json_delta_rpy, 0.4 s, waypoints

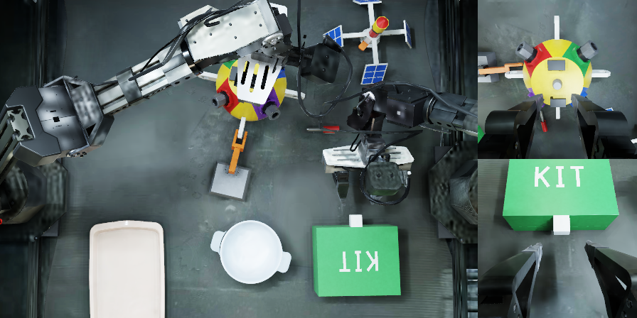R -14 -212 75, -78 -1 -62, -3 100 2, 46. L 206 -13 175, 0 1 -100, 97 -22 0, 33. Camera -2 2 907, 8 1 -100, 0 -100 -1

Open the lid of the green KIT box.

{"right": {"position": {"x": -31.9, "y": -0.7, "z": -24.4}, "rotation": {"roll": -0.2, "pitch": 0.8, "yaw": 0.0}}, "left": {"position": {"x": 0.7, "y": 0.7, "z": -38.3}, "rotation": {"roll": 0.1, "pitch": 0.0, "yaw": -0.1}, "grip": 0.58}}
